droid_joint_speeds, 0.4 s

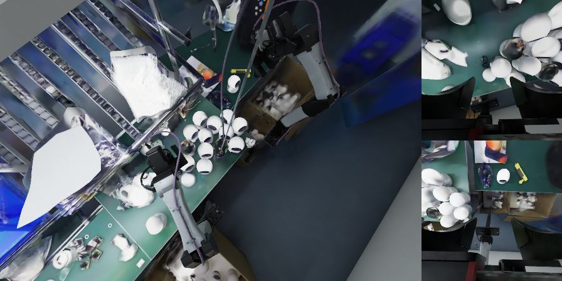R joints -12 85 111 -86 -6 -11, 278 -390 432, 49 0 -87, 1 -100 0, 87. L joints -21 88 86 -59 1 -7, 317 209 322, 43 -20 -88, -28 -96 8, 87. Camera 133 155 1114, 15 -18 -97, -77 -64 0

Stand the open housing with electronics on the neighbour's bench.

[0.00, 0.00, 0.00, 0.00, 0.00, 0.00, 0.00, -0.21, 0.21, 0.00, 0.23, 0.00, -0.09, 0.00]
